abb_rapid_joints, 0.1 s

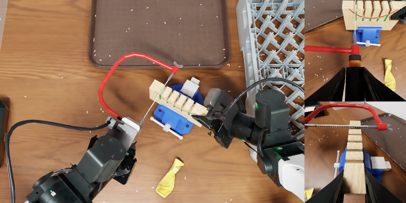R joints 14 75 21 16 -39 -26, 276 -79 115, 46 75 -47, 86 -52 1, 27. L joints -46 45 26 -27 -9 -11, 200 90 137, 60 -37 -71, -52 -86 1, 24. Camera 27 29 897, 34 1 -94, 0 -100 -1
T_ROB_R: MoveAbsJ [14.3,75.1,21.3,16.1,-39.2,-25.8], vmax, fine, tool0;
T_ROB_R: g_MoveTo 26.7;
T_ROB_L: MoveAbsJ [-45.8,45.4,26.1,-26.9,-8.8,-10.7], vmax, fine, tool0;
T_ROB_L: g_MoveTo 24.4;

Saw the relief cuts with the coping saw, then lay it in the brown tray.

T_ROB_R: g_MoveTo 0.0;
T_ROB_L: MoveAbsJ [-44.8,47.0,24.3,-23.6,-7.3,-9.7], vmax, fine, tool0;
T_ROB_L: g_MoveTo 0.0;
